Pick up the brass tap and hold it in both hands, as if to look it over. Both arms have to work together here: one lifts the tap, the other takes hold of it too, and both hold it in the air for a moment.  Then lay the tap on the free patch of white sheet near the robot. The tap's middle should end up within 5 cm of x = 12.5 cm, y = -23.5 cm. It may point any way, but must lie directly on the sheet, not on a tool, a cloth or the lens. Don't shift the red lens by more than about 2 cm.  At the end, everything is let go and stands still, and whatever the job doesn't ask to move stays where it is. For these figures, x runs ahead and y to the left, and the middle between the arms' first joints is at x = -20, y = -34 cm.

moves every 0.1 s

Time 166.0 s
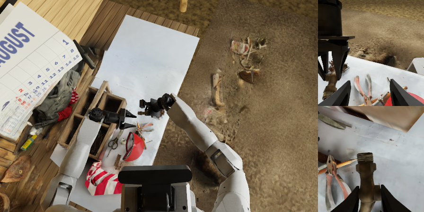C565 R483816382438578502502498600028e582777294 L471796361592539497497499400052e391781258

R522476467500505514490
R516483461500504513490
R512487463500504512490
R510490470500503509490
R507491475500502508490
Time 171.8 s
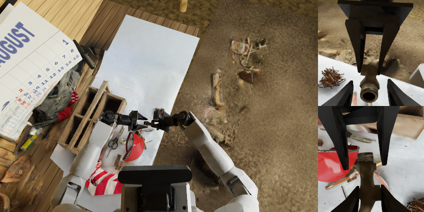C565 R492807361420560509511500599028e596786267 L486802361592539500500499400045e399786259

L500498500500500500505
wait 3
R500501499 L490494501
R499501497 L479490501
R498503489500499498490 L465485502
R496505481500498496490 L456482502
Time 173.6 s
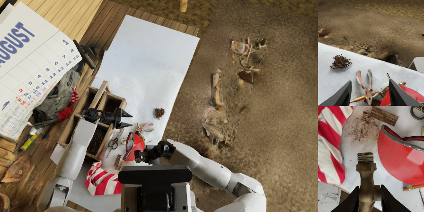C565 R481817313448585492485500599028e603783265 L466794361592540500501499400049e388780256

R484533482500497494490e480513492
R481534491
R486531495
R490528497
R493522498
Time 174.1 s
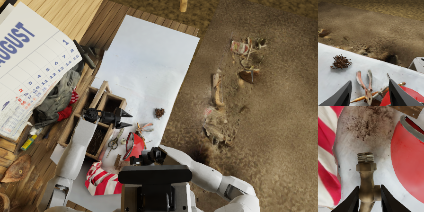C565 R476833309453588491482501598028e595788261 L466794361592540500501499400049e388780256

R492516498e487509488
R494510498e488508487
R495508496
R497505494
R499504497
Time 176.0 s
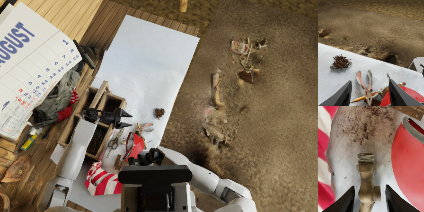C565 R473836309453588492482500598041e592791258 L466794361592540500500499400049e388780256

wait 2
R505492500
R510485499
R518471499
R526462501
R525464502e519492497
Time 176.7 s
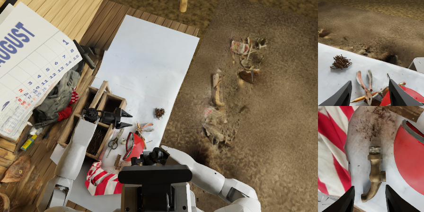C565 R480825307453587490481501598041e597788258 L466794361592540500500499400049e388780256

R521470504e513495496
R513483501
R507492494
R505497496
R504499500e500501496
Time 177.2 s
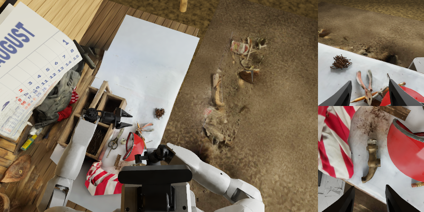C565 R484817308453588491482500598041e601787258 L466794361592540500500499400049e388780256

Re499502496
hold
hold
hold
hold
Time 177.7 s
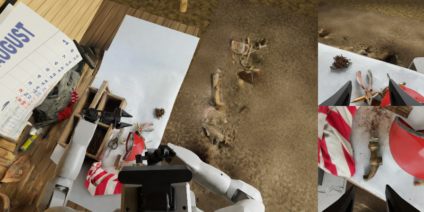C565 R485818308453588491482501598041e601787257 L466794361592540500500499400049e388780256

hold
hold
hold
hold
hold
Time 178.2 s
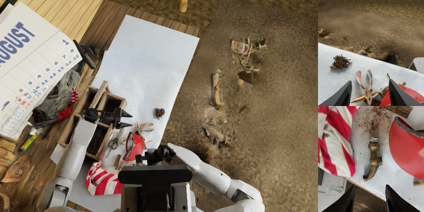C565 R485818308453588491482501598041e601787257 L466794361592540500500499400049e388780256

hold
hold
hold
hold
hold
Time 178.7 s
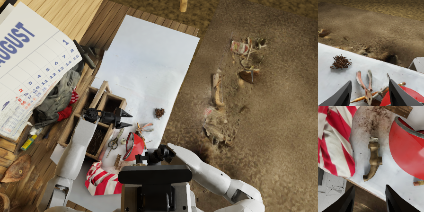C565 R485818308453588491482501598041e601787257 L466794361592540500500499400049e388780256

done
